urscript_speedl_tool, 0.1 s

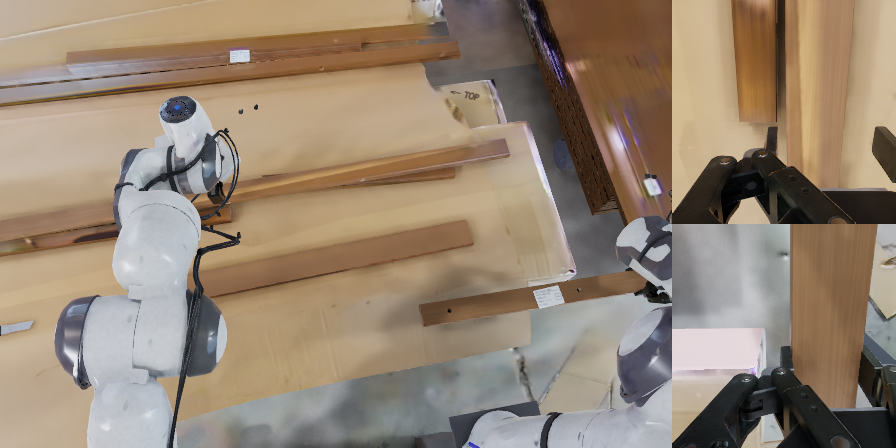R 662 1146 303, 0 100 0, 16 0 -99, 49. L -282 1185 552, 3 100 0, -17 0 99, 70. Camera 1260, 0 93 36, 100 0 0

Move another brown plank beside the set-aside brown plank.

speedl(in_tool([0.000, 0.000, 0.000, 0.00, 0.00, 0.00]), a=5) # right
rq_move(230) # right
speedl(in_tool([-0.004, -0.002, 0.027, 0.00, 0.00, 0.00]), a=5) # left
rq_move(53) # left
